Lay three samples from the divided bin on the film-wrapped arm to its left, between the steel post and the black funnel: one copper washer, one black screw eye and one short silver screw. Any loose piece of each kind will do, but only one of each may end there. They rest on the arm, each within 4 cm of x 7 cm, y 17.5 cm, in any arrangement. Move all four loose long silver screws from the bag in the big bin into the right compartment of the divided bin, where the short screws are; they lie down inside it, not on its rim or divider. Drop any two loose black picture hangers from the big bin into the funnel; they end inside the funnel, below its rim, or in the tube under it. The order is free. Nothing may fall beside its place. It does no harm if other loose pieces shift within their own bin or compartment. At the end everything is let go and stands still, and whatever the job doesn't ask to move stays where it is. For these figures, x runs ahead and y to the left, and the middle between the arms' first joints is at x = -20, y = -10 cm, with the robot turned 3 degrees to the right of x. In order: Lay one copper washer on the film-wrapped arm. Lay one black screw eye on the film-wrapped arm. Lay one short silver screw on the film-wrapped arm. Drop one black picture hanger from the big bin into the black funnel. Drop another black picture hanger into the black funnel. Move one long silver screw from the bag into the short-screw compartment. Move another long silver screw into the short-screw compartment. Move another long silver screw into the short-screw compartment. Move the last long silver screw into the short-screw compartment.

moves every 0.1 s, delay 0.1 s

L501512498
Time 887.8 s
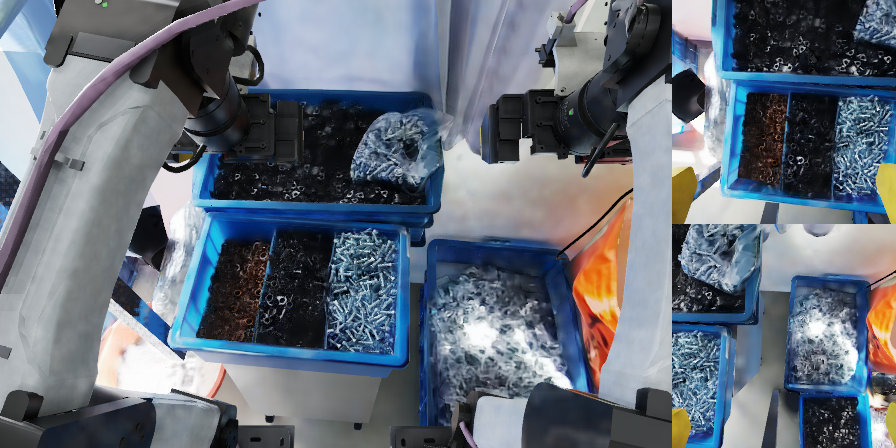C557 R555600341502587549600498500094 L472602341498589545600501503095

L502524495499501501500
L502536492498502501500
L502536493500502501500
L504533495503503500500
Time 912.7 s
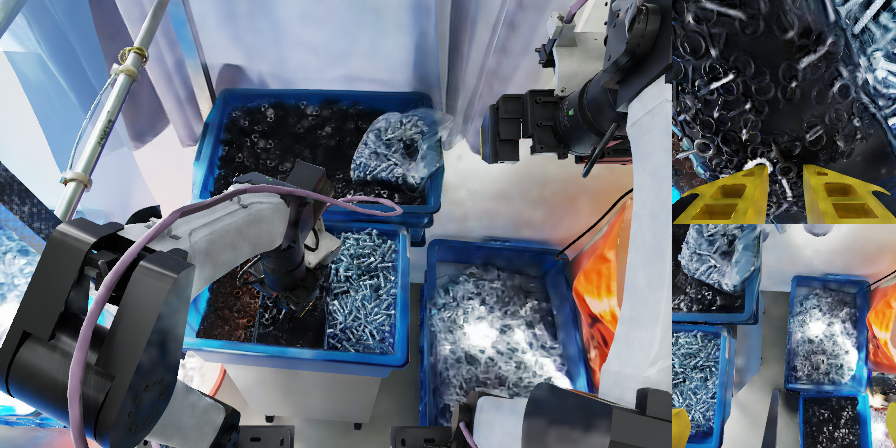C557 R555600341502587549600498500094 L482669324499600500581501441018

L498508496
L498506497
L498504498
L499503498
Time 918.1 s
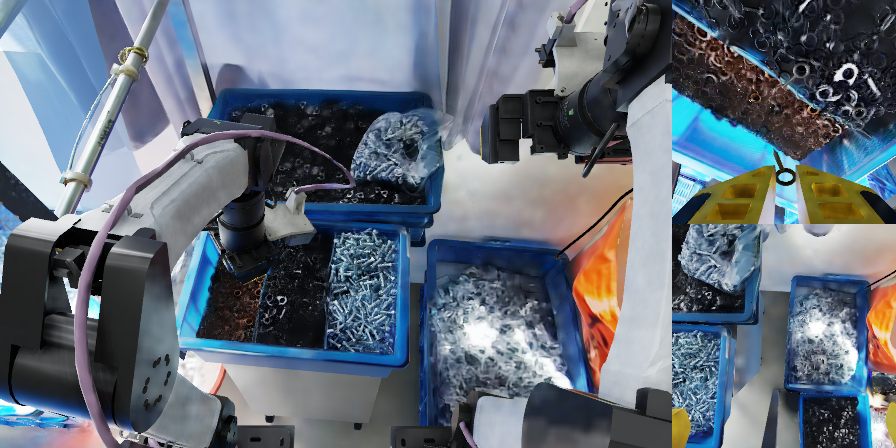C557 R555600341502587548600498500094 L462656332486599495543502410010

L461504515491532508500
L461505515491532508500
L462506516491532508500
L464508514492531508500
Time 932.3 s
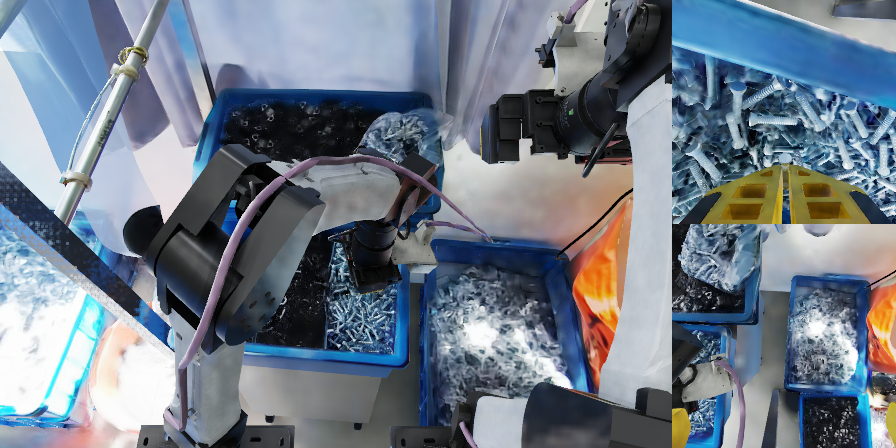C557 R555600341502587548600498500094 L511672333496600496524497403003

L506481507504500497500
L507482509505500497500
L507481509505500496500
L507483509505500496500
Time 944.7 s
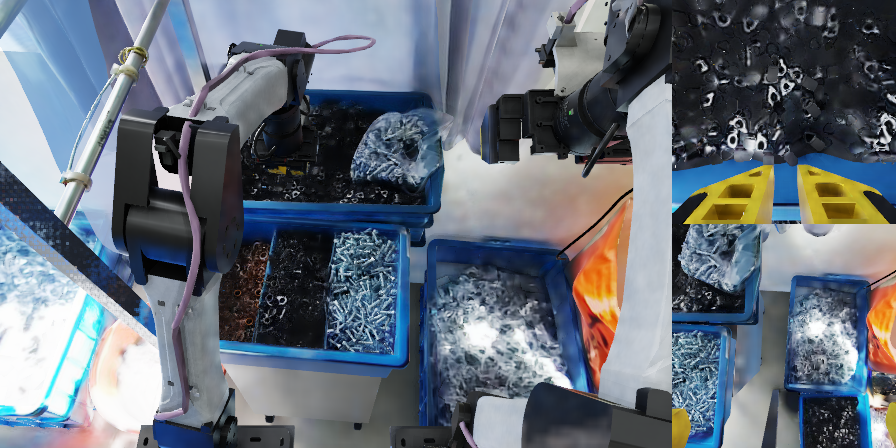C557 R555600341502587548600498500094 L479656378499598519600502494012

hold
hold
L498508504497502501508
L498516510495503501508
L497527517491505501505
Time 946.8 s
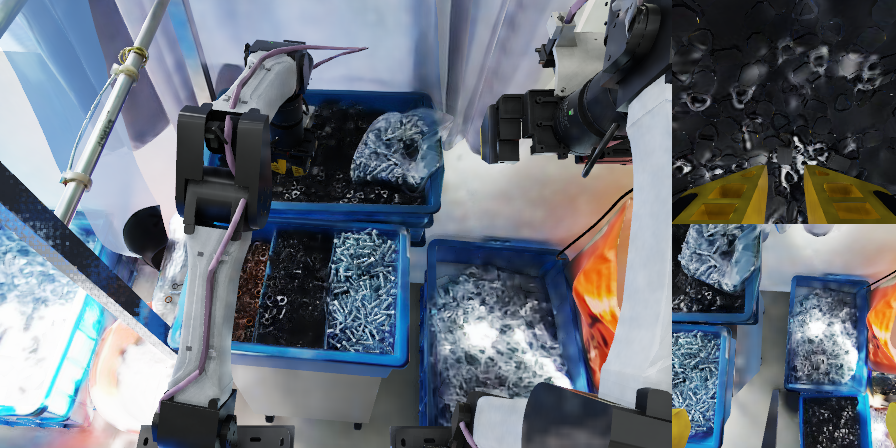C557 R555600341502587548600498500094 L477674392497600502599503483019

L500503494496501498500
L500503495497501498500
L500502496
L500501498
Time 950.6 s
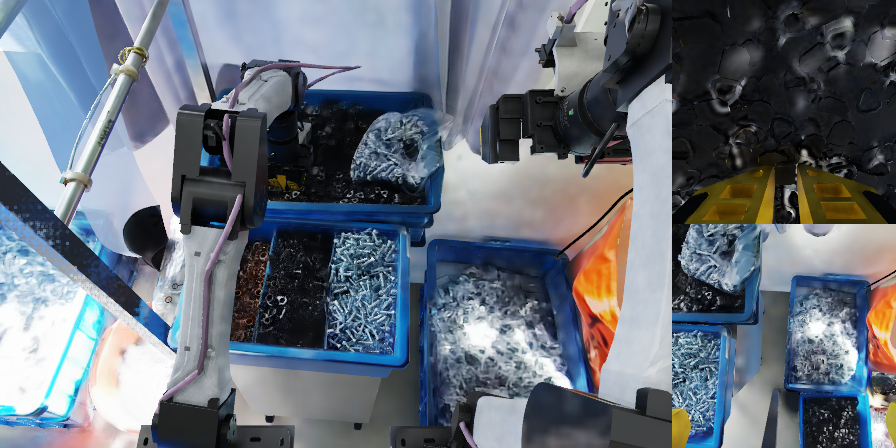C557 R555600341502587548600498500094 L476682389499600498598500483012

L502502501500500500495
L502502501500500500495
L502502501500500500506
L502502501
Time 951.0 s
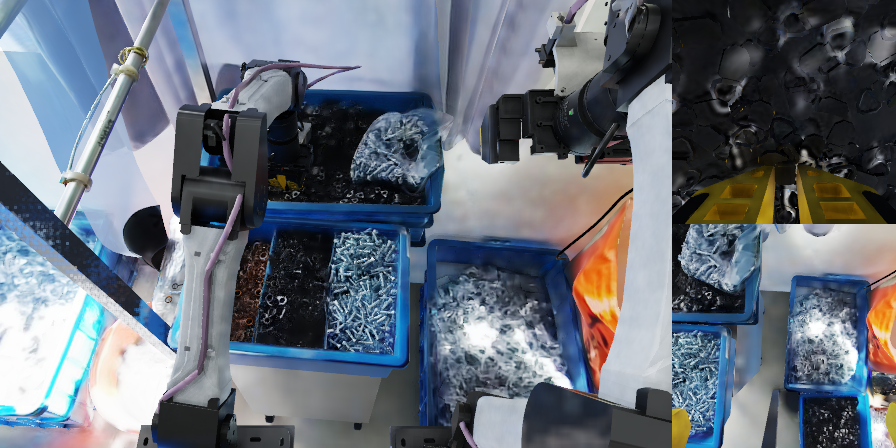C557 R555600341502587548600498500094 L476682389499600498598500483011

L501502501
L500502501
L500495500
L499489499
L499479499
L500470499
L500471500
L500476497
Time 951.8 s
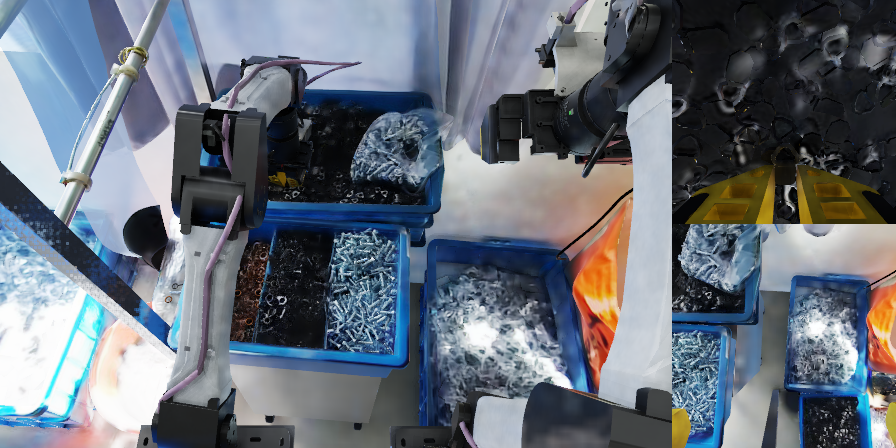C557 R555600341502587548600498500094 L476678391500600500598500483011

L499483494
L499485494
L499485495
L499485496
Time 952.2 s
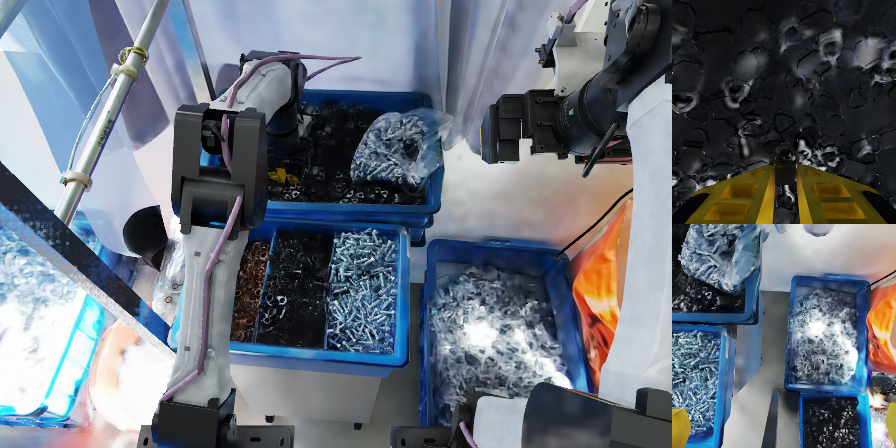C557 R555600341502587548600498500094 L476678390500600499598500483011

L500485497
L500485500
L500487502
L500488502
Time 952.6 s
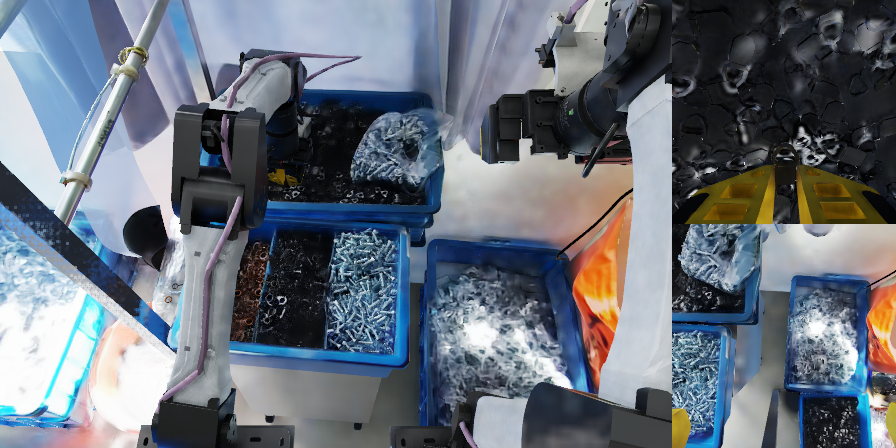C557 R555600341502587548600498500094 L476677388499600497598500483011

L500490502
L501492502
L500495502
hold
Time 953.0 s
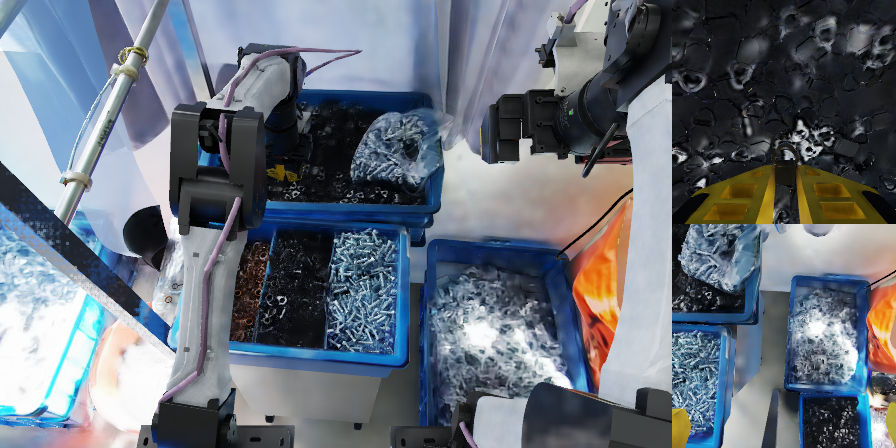C557 R555600341502587548600498500094 L476674389500600499598500483011

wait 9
L498490498502500503500
L496479496503499506500
L486463491505498511500
L477450485507496516500
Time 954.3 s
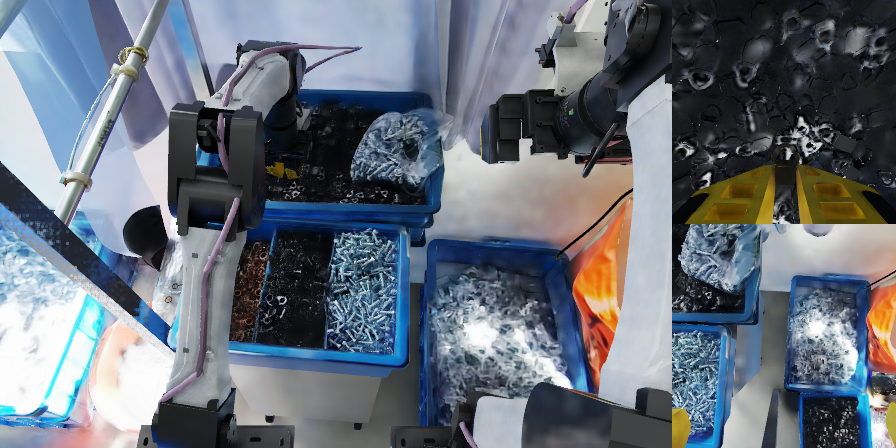C557 R555600341502587548600498500094 L475670389497600501599503483011

L468454478507495519500
L462465475507495520500
L464482478505495518500
L461494482505496517500
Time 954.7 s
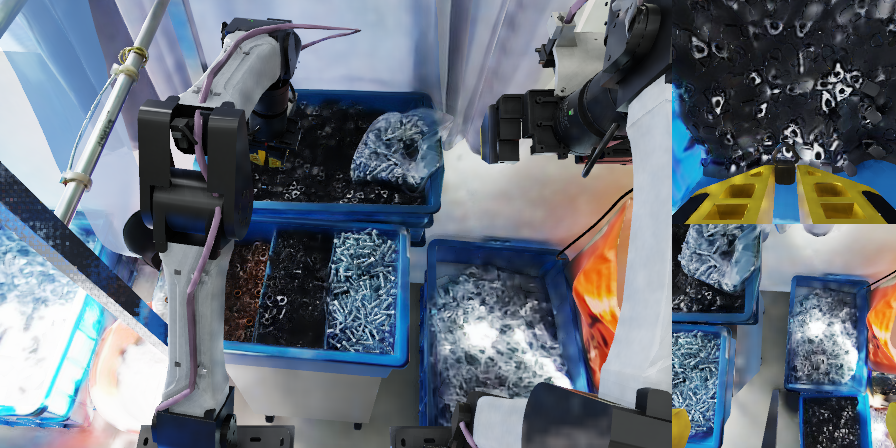C557 R555600341502587548600498500094 L467656381482598507597519487011

L458500485506496516500
L453500483507496516500
L449496484509496516500
L448493486510497517500
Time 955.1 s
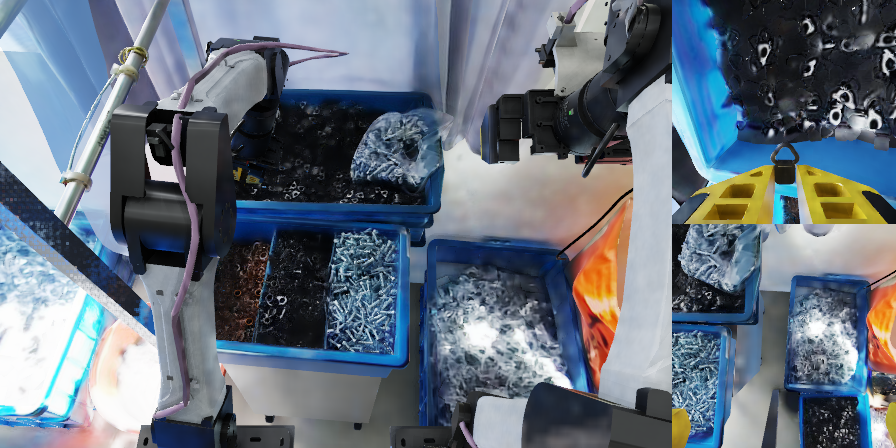C557 R555600341502587548600498500094 L456657373470595508595531491011

L450493487510497517500
L451496488510497517500
L451498487509497518500
L453499487509498518500
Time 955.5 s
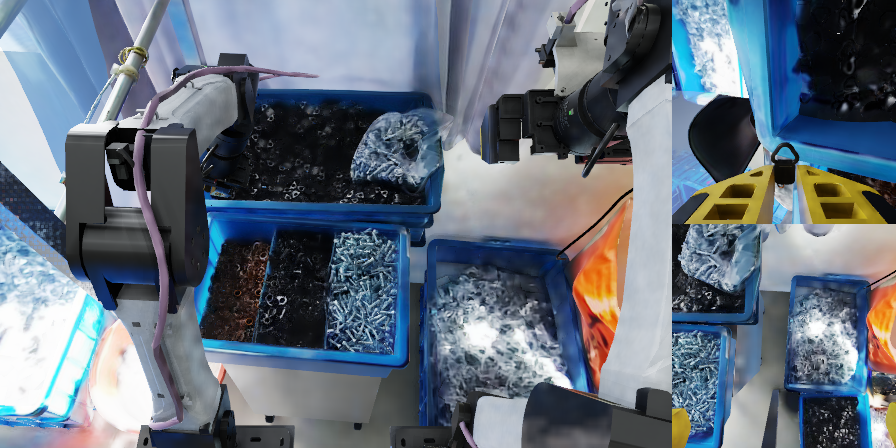C557 R555600341502587548600498500094 L443656366458590513590543496011

L453503489508498518500
L453506490507499518500
L459506495506499516500
L461511496505500517500
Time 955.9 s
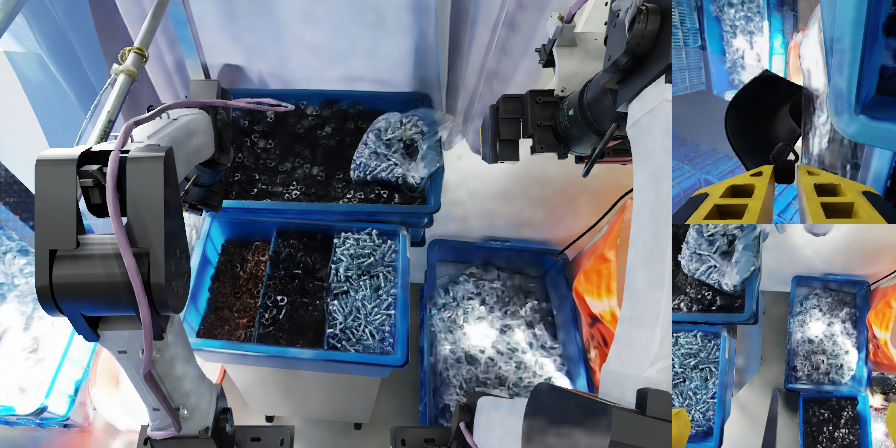C557 R555600341502587548600498500094 L431660359447583516584554499011

L464513498506500517500
L469511498506500516500
L473510500505499513500
L477508504506499510500
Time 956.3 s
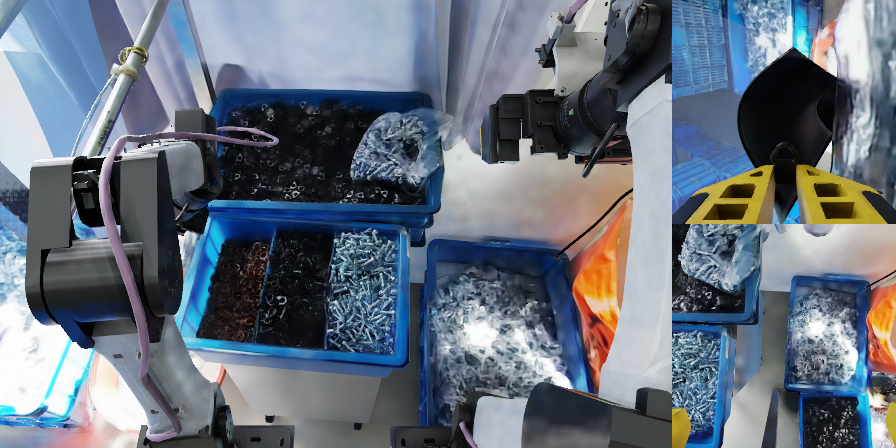C557 R555600341502587548600498500094 L423665357438577518578563499011

L479510503505499508500
L483511500502499507500
L486513499501499506500
L488514499500499505500
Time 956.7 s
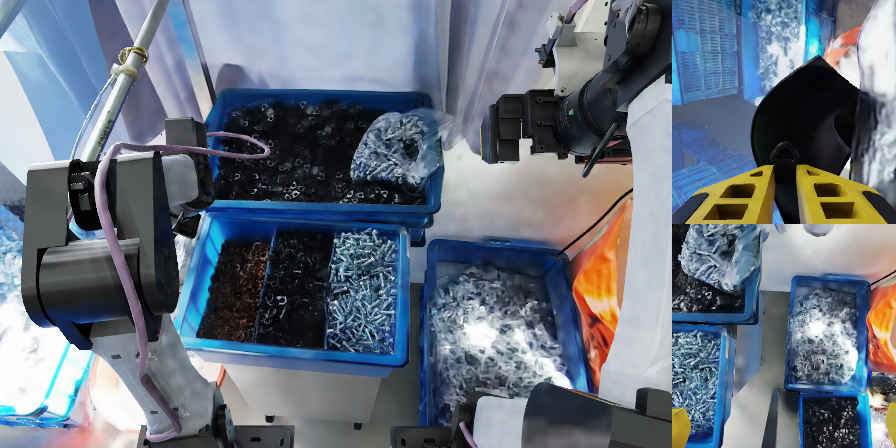C557 R555600341502587548600498500094 L420666358436574522576565503011

L489517496499498504500
L489517495498498504500
L489517495498498504500
L489517495498498504500
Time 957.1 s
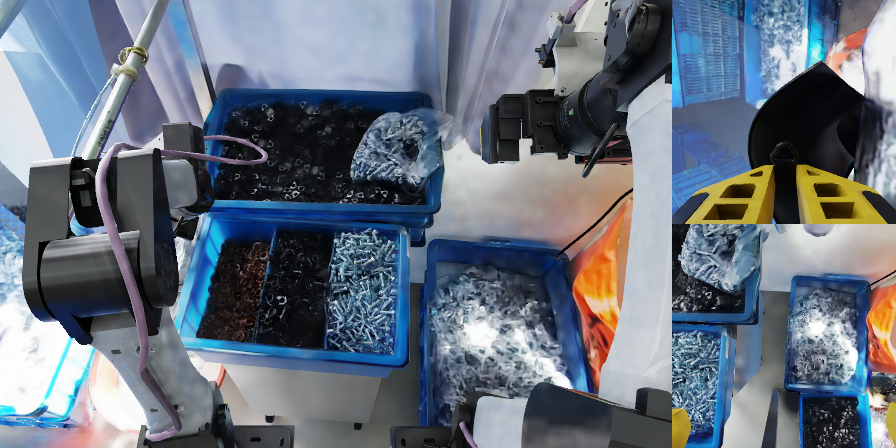C557 R555600341502587548600498500094 L418669359435573522575566503011

L491515494498498504500
L492512494498498503500
L493509494498499503500
L493509495498498503500
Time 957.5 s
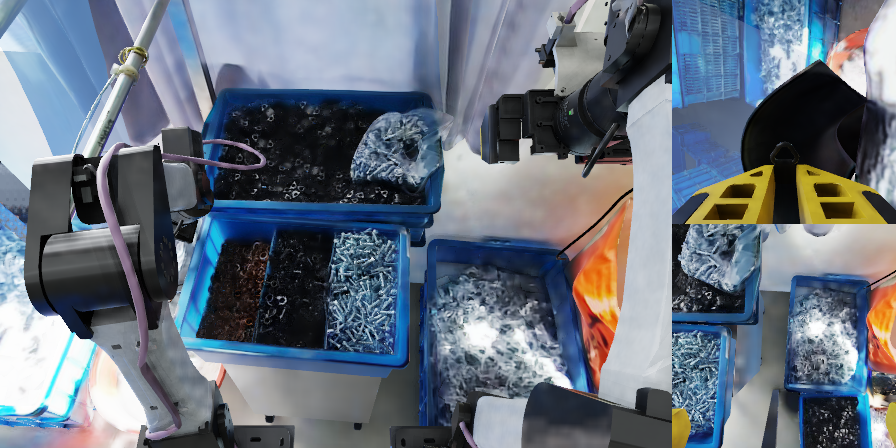C557 R555600341502587548600498500094 L417670359435573522575566503011

L494509494498498503500
L494509494498498503500
L495508494498498503500
L496504496
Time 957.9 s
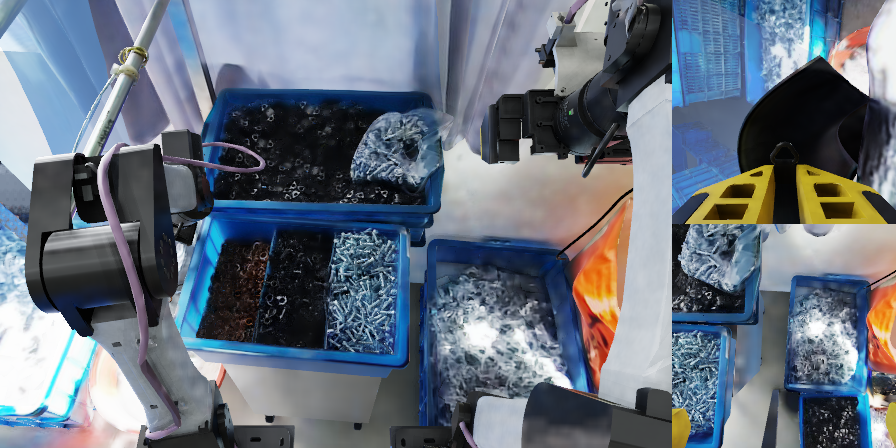C557 R555600341502587548600498500094 L416673357434572520574567503011

L497501499
hold
hold
hold
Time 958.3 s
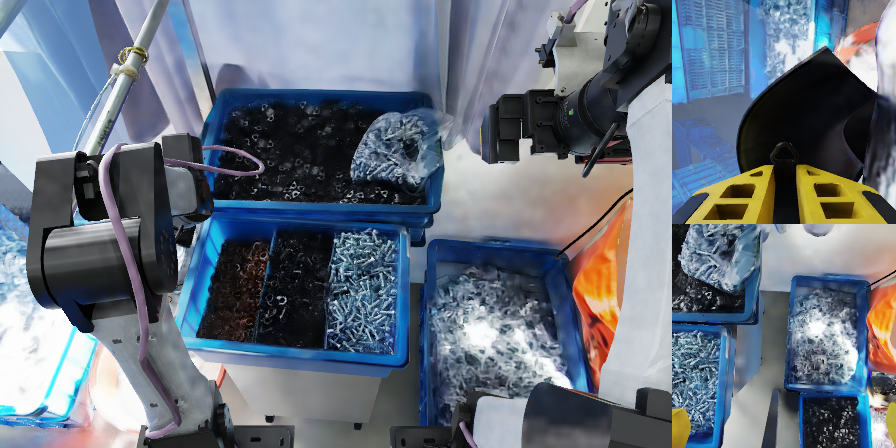C557 R555600341502587548600498500094 L416672357432571520573568503011

hold
hold
L501501499499501499514
L501500499499501499510
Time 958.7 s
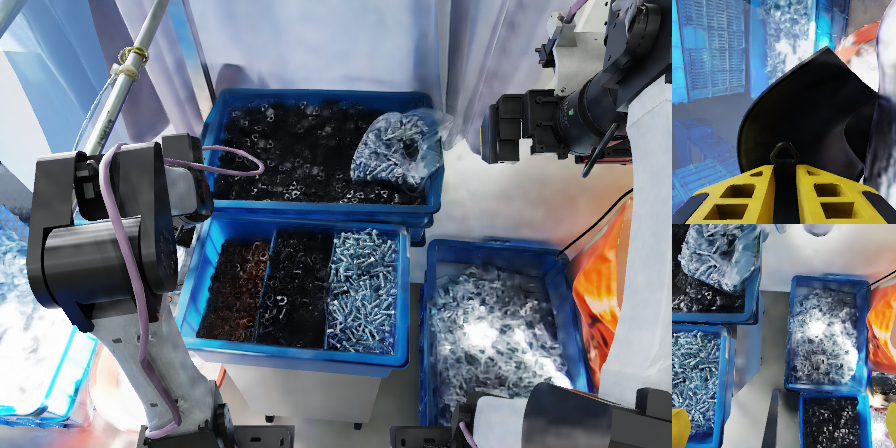C557 R555600341502587548600498500094 L416673357433571520573568503018

L501500499500501499506
hold
hold
hold
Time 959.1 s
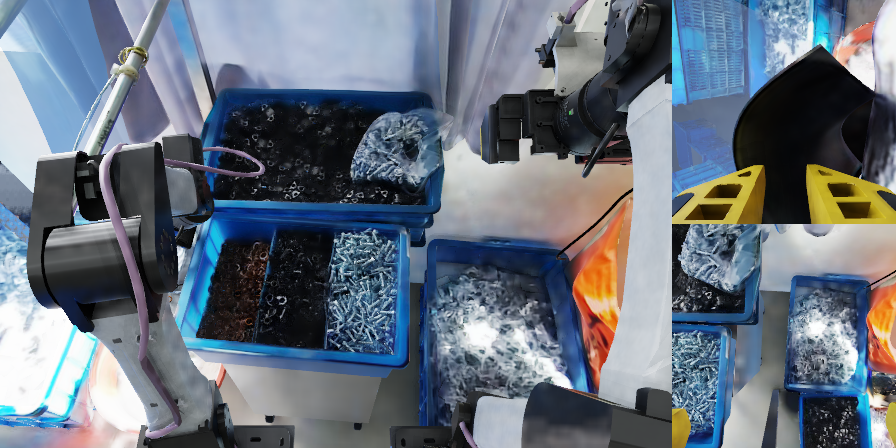C557 R555600341502587548600498500094 L416673357433571520573568502022

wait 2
L502493501
L505486502
L512475504
L518464507501499499500
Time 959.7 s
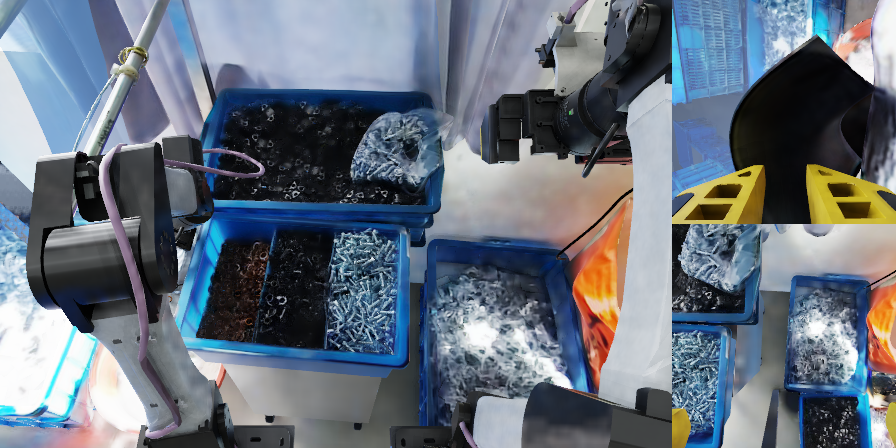C557 R555600341502587548600498500094 L416673355433572518574568501022

L532454516502500492500
L546450520500500486500
L552461517499497483500
L554476510497493481500
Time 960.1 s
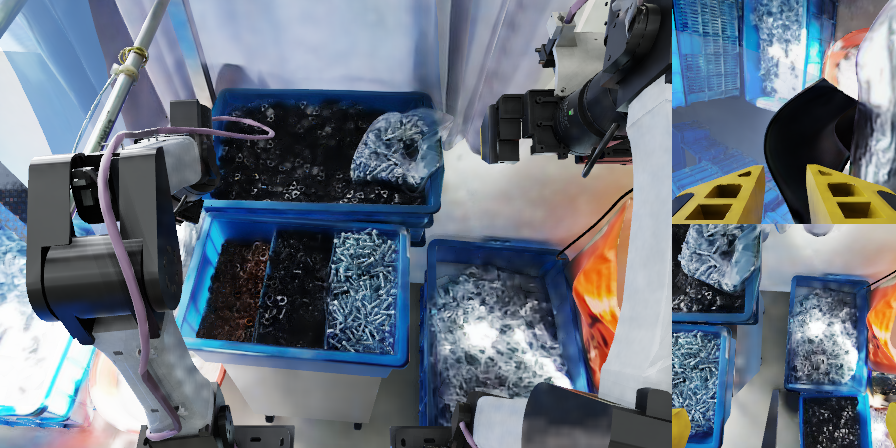C557 R555600341502587548600498500094 L425657365439576522579562503022

L540493497495493485500
L535506495494488485500
L534511496494483485500
L541508505497479484500
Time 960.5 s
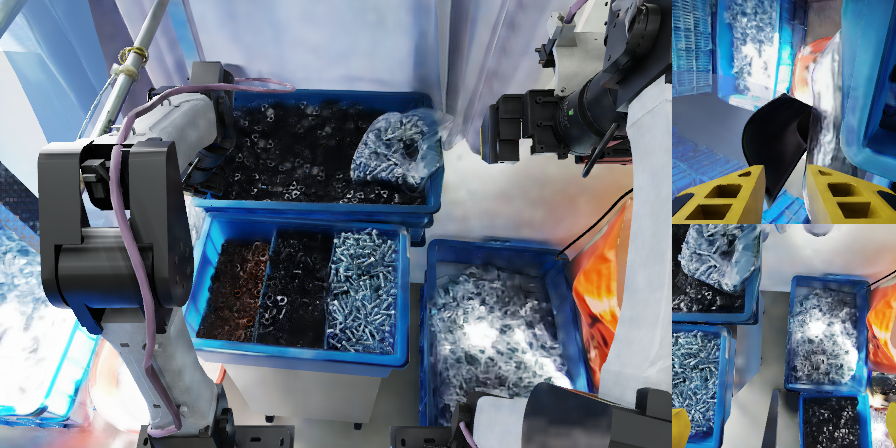C557 R555600341502587548600498500094 L435654367448584516586551511022

L548505510499478483500
L550504508499477483500
L549505506498475483500
L549506504498475483500
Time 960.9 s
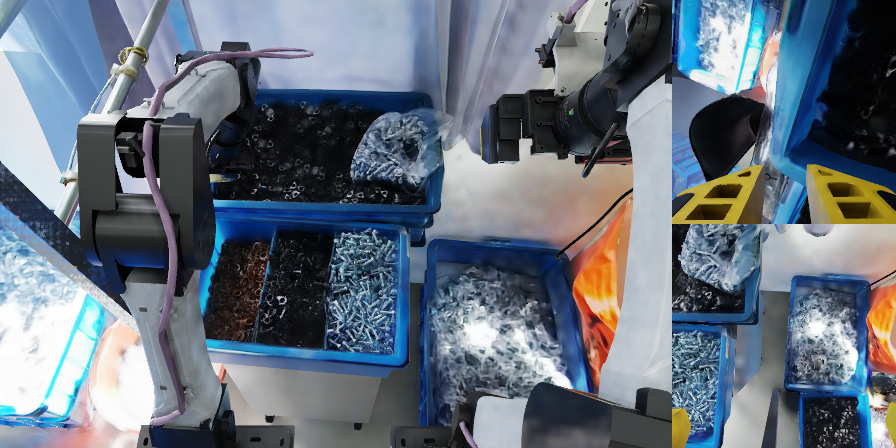C557 R555600341502587548600498500094 L447654374459591510588536530022

L549506503497475483500
L550506503497475483500
L550505504496475483500
L548507502496475484500
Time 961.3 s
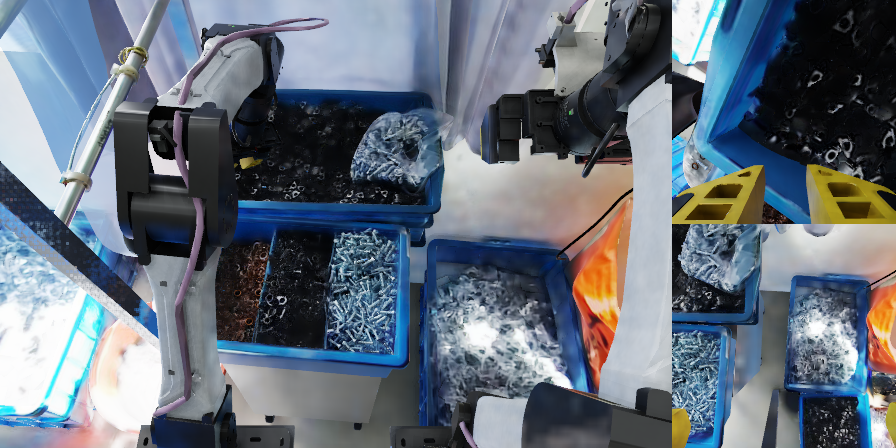C557 R555600341502587548600498500094 L460655380472596506583521551022

L546508500496475484500
L545511499495477485500
L545513501495479486500
L544523503495486490500
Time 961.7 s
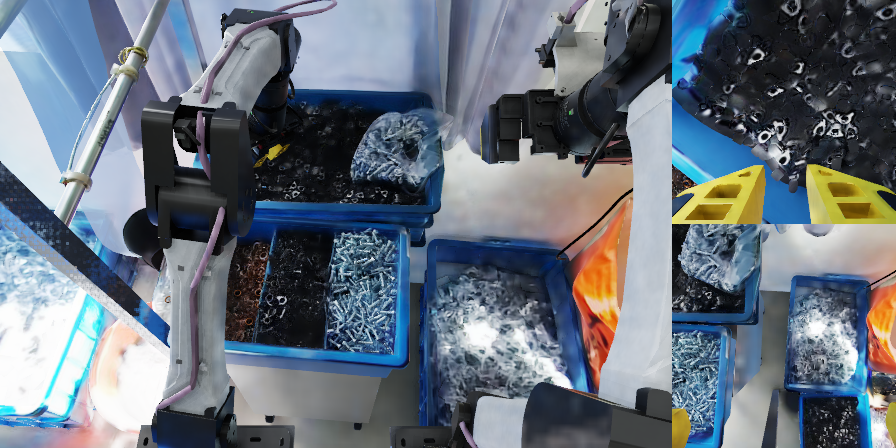C557 R555600341502587548600498500094 L472657385487599503571507570022

L541530501494492494500
L537532500494496496500
L531527501495498498500
L523523501497498498500
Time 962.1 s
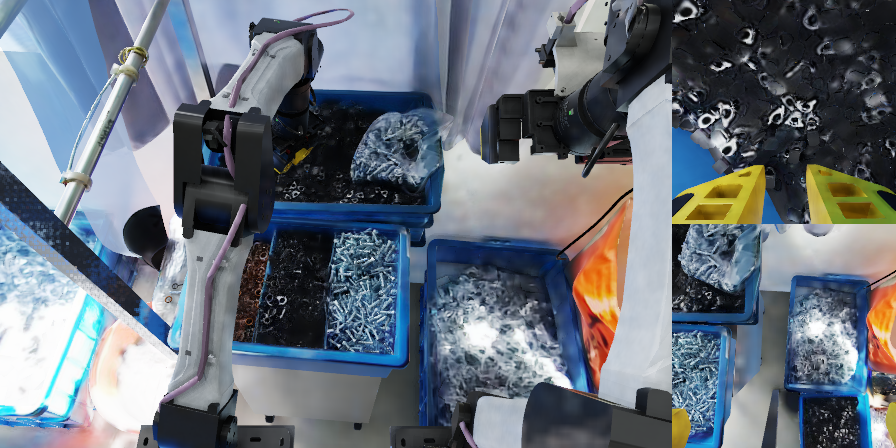C557 R555600341502587548600498500094 L480665387490600499568508573022

L517519500
L514518498
L513520496497500499500
L513522494496500500500
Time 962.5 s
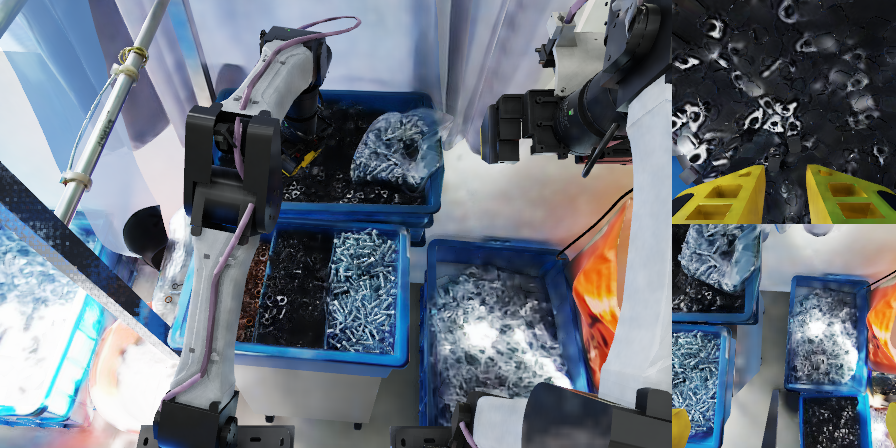C557 R555600341502587548600498500094 L481668389491600501567505574022

L513522493495500500500
L513522493495501500500
L512521492495501500500
L512519492496501500500
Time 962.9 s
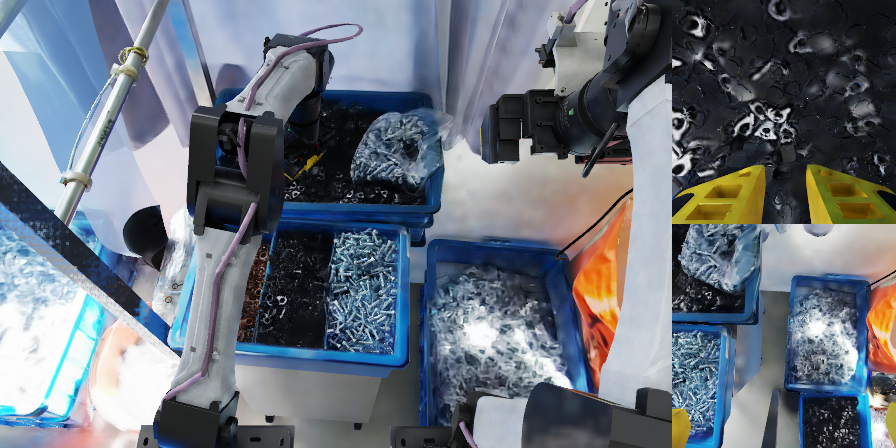C557 R555600341502587548600498500094 L482671390491600501567505574022

L511516492495501500500
L511514492496501500500
L510511492496501500500
L510510492496501500500
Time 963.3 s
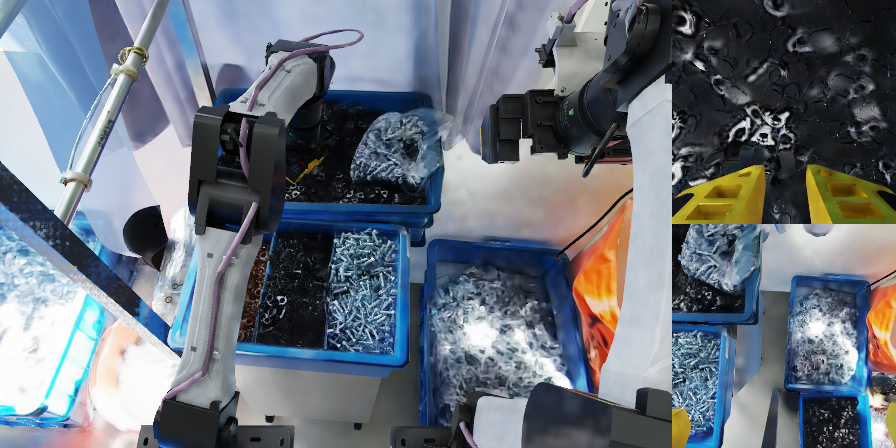C557 R555600341502587548600498500094 L482673390491600501567505574022

L510509491496501500500
L510509491495501500500
L509508491495500500500
L505507493496500500500
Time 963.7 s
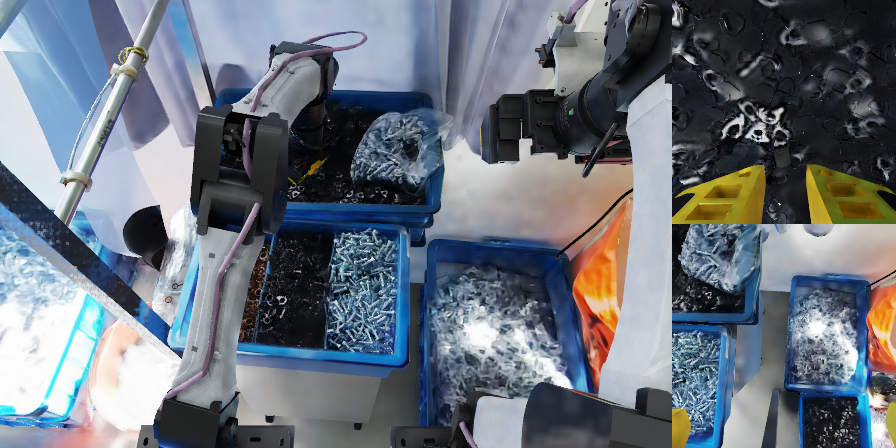C557 R555600341502587548600498500094 L485675388491600499567507574022

L501501496
L499496500
L499495501
L499495501
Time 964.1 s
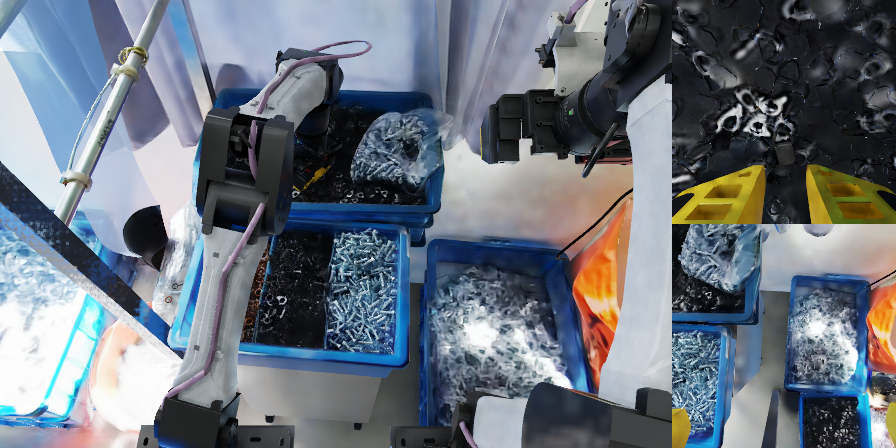C557 R555600341502587548600498500094 L485676387491600496567509573022

L499495502
L499495502
L500496502
L500496502
L501496502
L500496502
L500497501
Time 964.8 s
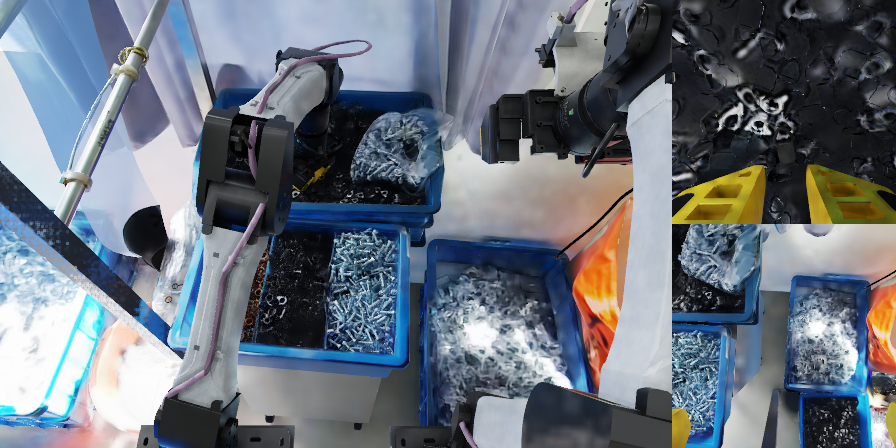C557 R555600341502587548600498500094 L485676387491600497567509573022

L500498501
L500498501
L500498501
L500498500
L500498500
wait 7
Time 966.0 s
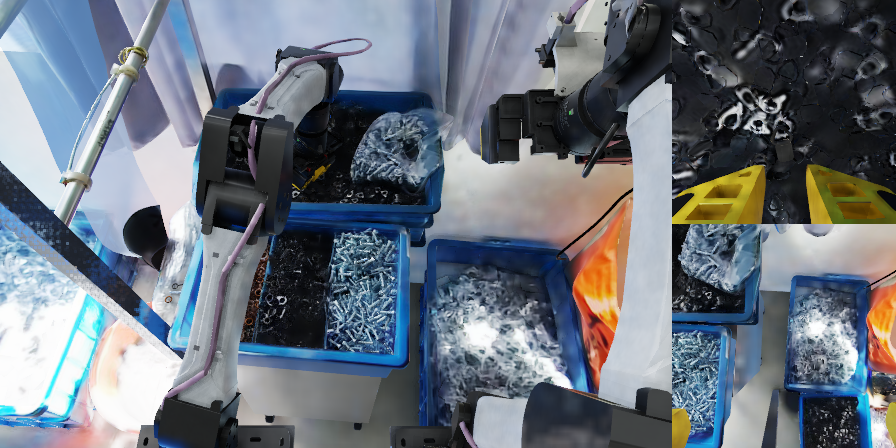C557 R555600341502587548600498500094 L485675387491600497567508574022

hold
L500502499
L500502500
hold
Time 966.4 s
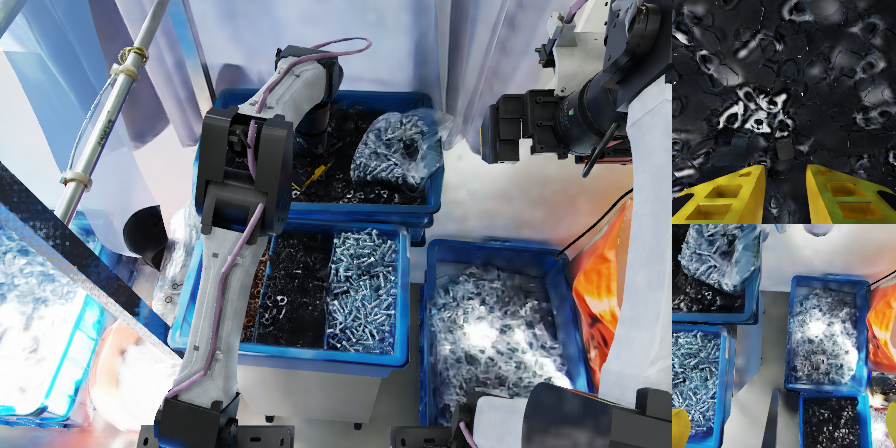C557 R555600341502587548600498500094 L485675387491600497567508574022

L499507500
L498512499
L497513499
L499510501
L500507503
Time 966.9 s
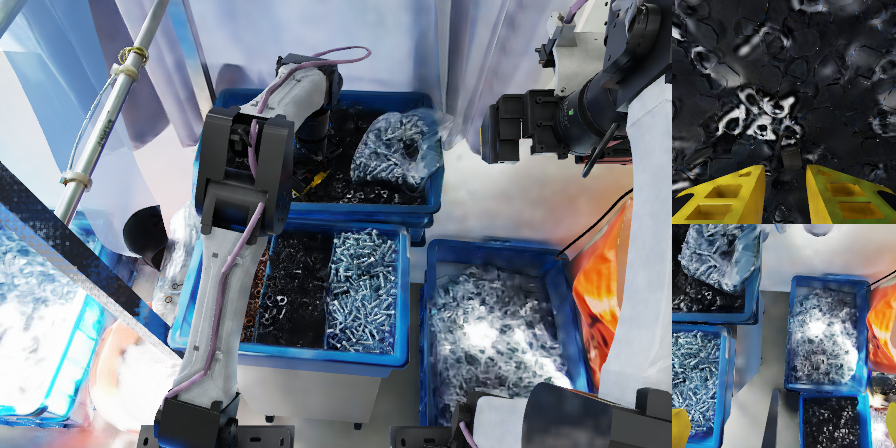C557 R555600341502587548600498500094 L485679386491600496567509573022

L499507503
L499507502
L499505502
L499505502
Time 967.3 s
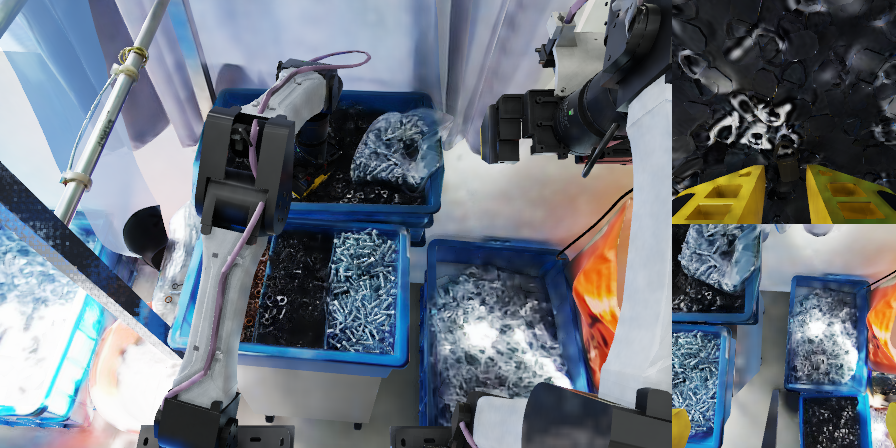C557 R555600341502587548600498500094 L485681386491600497567508574022

L499507500
L499507499
L499506499
L499505500
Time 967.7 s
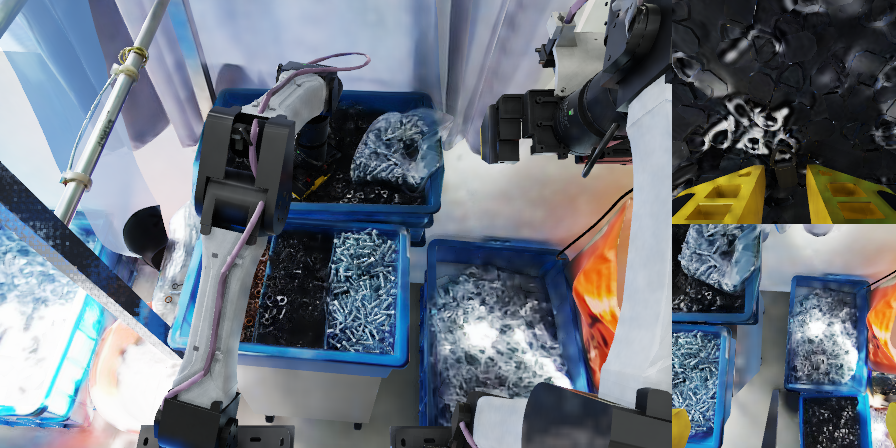C557 R555600341502587548600498500094 L485681386491600498567507574022

L499505499
L499505499
L499505499
L499505499
L499505499
L499505500
L499505499
L499505499
L499505499
L499504499
L499504499
L499504499
L499504499
L499504499
L499504499
L499504499
L499504499
L499504499
L499504499
L499503499499500500495
L499503499499500500495
L499503499499500500492
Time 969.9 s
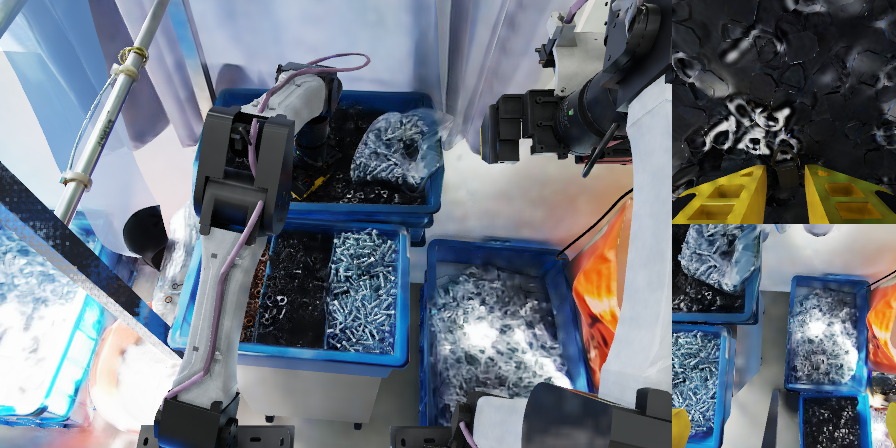C557 R555600341502587548600498500094 L485681386491600497568508573018

L500503500500500500492
L501503500500500500494
L502503502500500500495
L502503502501500500495
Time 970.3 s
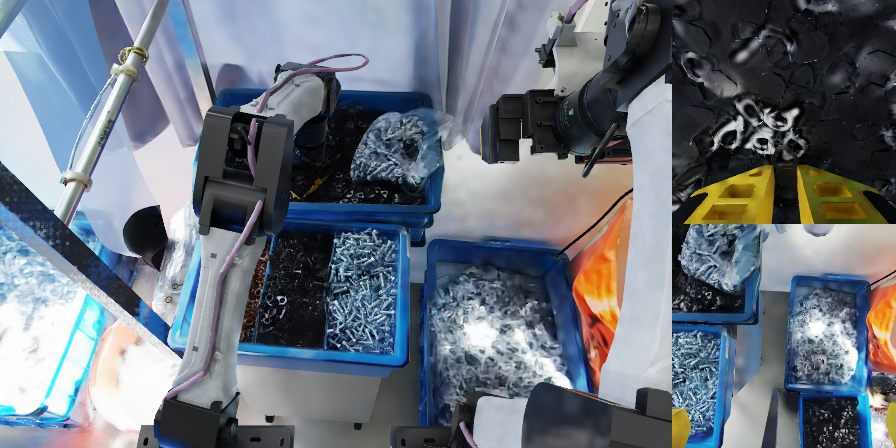C557 R555600341502587548600498500094 L484681386491600496568509573012

L502503502501500500495
L502503502501500500506
L502503502
L502503502
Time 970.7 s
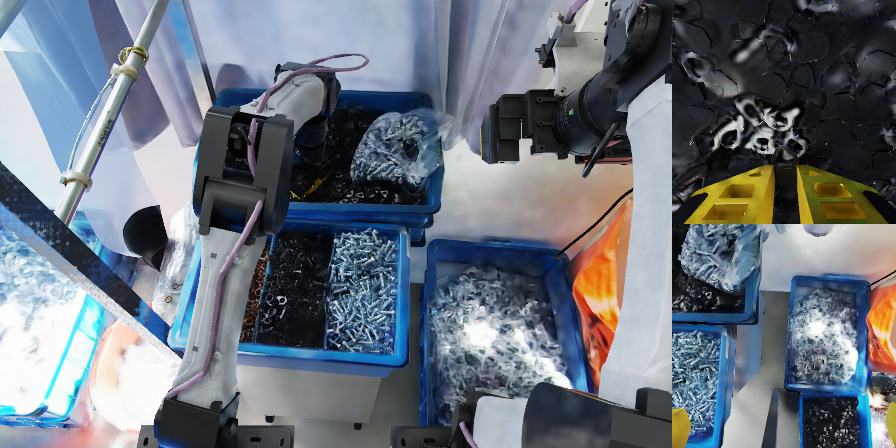C557 R555600341502587548600498500094 L484681386491600496568509573012

L502503502
L502496503
L502489503
L503479503
L504470505
L504471504
L503474502
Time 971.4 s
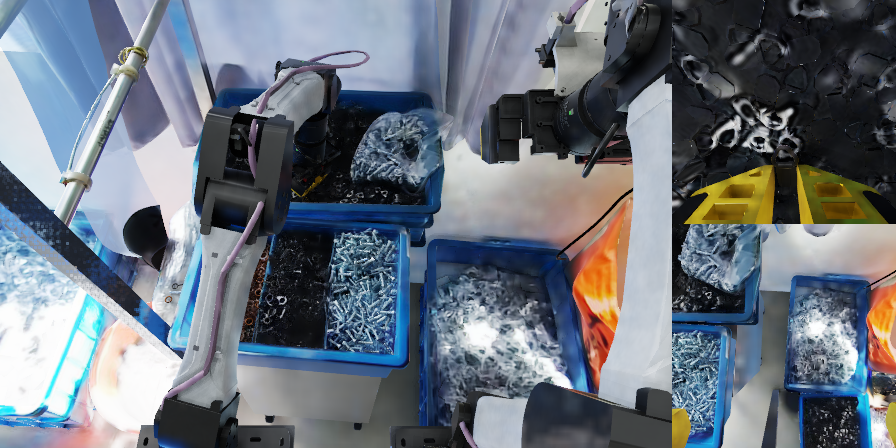C557 R555600341502587548600498500094 L485679387491600497568508573012

L502481498
L502483498
L503483500
L503483500
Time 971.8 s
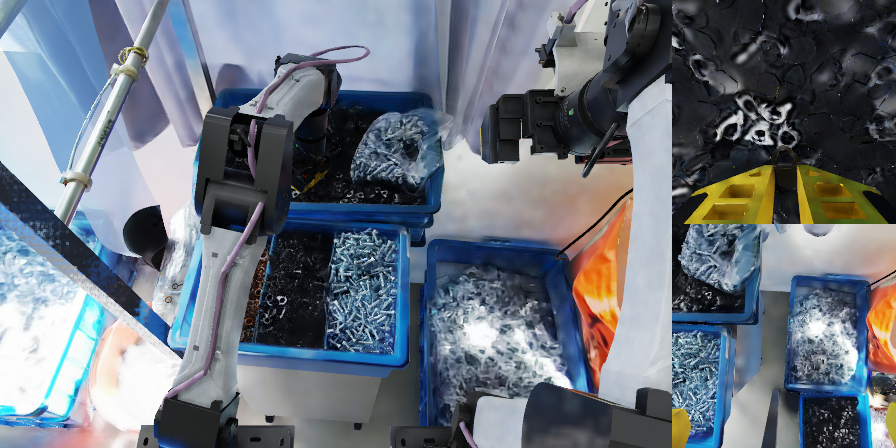C557 R555600341502587548600498500094 L484678386491599496568509573012

L503483502
L502485503
L501488502
L501492501
